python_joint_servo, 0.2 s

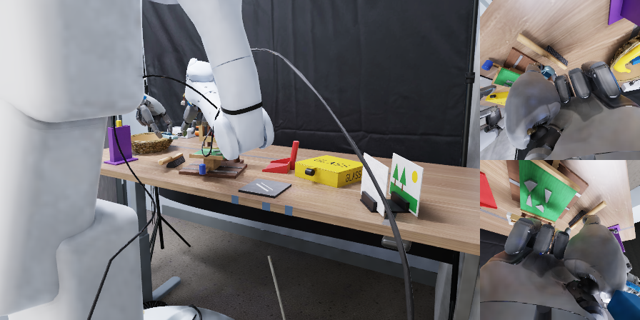R joints -51 -18 -49 -129 -75 -31 54, 407 127 141, -2 33 -95, -100 -9 -1, 39, tips -48 -142 236, -45 -187 236, -20 -146 137, 1 -147 132, 19 -153 122. L joints 86 47 -12 -133 37 13 -43, 421 257 119, -3 -29 -96, 98 18 -8, 31, tips -35 150 233, -34 190 234, -8 146 136, 12 148 131, 31 154 121. Camera -554 -615 336, 85 48 -23, 50 -87 1
right.servo_j([-0.884, -0.313, -0.855, -2.247, -1.303, -0.548, 0.936])
right.gripper.move(0.039)
right.move_thumb(-0.048, -0.142, 0.236)
right.move_index(-0.045, -0.187, 0.236)
right.move_middle(-0.020, -0.146, 0.137)
right.move_ring(0.001, -0.147, 0.132)
right.move_little(0.019, -0.153, 0.122)
left.servo_j([1.497, 0.824, -0.212, -2.320, 0.638, 0.221, -0.759])
left.gripper.move(0.031)
left.move_thumb(-0.035, 0.150, 0.233)
left.move_index(-0.034, 0.190, 0.234)
left.move_middle(-0.008, 0.146, 0.136)
left.move_ring(0.012, 0.148, 0.131)
left.move_little(0.031, 0.154, 0.121)

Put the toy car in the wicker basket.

right.servo_j([-0.915, -0.377, -0.821, -2.319, -1.291, -0.540, 0.959])
right.gripper.move(0.042)
right.move_index(-0.045, -0.186, 0.236)
left.servo_j([1.479, 0.842, -0.237, -2.306, 0.642, 0.238, -0.782])
left.gripper.move(0.000)
